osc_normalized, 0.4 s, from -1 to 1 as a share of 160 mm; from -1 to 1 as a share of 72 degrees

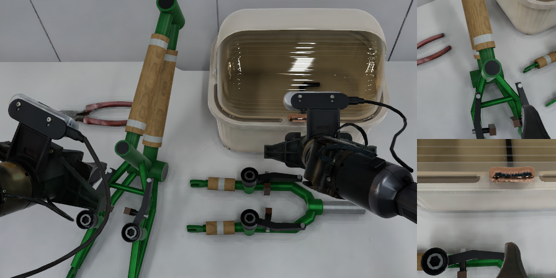R 398 -139 182, 61 -6 -79, -5 -100 4, 49. L 295 198 305, 62 -32 -72, -46 -89 0, 33. Camera -13 -8 852, 54 6 -84, 3 -100 -5

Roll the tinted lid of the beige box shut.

[-0.013, 0.003, 0.014, -0.004, -0.001, 0.004, -0.01, 0.000, 0.000, 0.000, 0.000, 0.000, 0.000, 0.32]
